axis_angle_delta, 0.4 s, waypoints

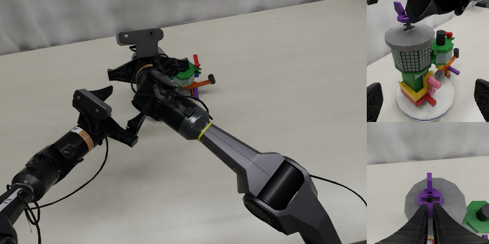R 497 23 234, 76 4 -65, 4 -100 -1, 4. L 422 81 185, 69 -64 -34, -68 -73 -1, 93. Camera -6 9 986, 42 -5 -91, -13 -99 0

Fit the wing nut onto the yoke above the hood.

right position: 0.2 -0.5 0.2; rotation: -0.26 -0.58 -0.77 1.2; gripper: 0.0
left position: 0.0 0.0 0.0; gripper: 9.3
